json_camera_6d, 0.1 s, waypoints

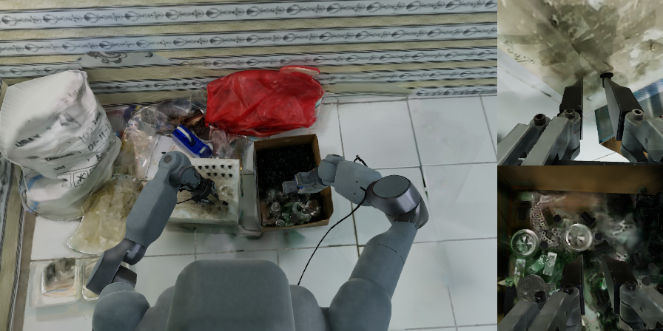R 137 125 1534, -45 37 81, -19 -93 32, 18. L -118 129 1452, 34 42 84, 59 -79 16, 19. Camera 1552, 0 -33 -94
{"right": {"position": [0.137, 0.125, 1.534], "rotation": [-0.873, 0.011, -0.488, -0.189, -0.929, 0.317], "gripper": 0.018}, "left": {"position": [-0.118, 0.129, 1.452], "rotation": [-0.735, -0.439, 0.516, 0.588, -0.792, 0.164], "gripper": 0.019}}

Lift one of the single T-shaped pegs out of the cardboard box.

{"right": {"position": [0.143, 0.127, 1.539], "rotation": [-0.876, 0.003, -0.481, -0.178, -0.931, 0.319], "gripper": 0.018}, "left": {"position": [-0.112, 0.128, 1.453], "rotation": [-0.740, -0.419, 0.525, 0.580, -0.794, 0.183], "gripper": 0.018}}
